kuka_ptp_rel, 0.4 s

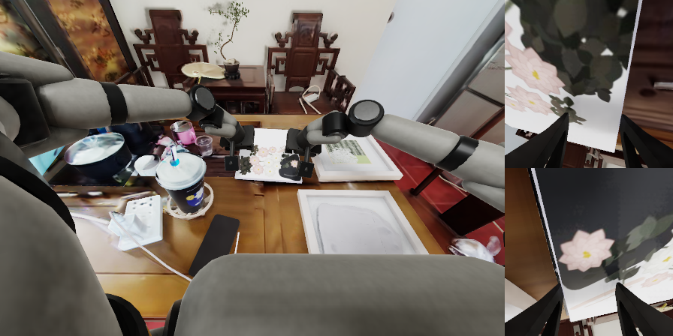R joints -40 52 -43 -121 -62 -32 -60, 527 -79 36, 48 18 -86, 0 98 20, 46. L joints -74 45 -77 -95 -63 -31 -26, 542 84 39, 42 -28 -86, 20 96 -21, 46. Torso joints 469. Base. Camera 64 60 432, 69 0 -72, 0 -100 0

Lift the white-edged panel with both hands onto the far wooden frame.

R: PTP_REL {A1 -3.49, A2 1.44, A3 2.65, A4 -0.66, A5 5.74, A6 -1.24, A7 -3.99}
R: GRIP(45.6)
L: PTP_REL {A1 -4.14, A2 1.57, A3 0.90, A4 -0.25, A5 3.72, A6 -3.05, A7 -1.38}
L: GRIP(45.9)
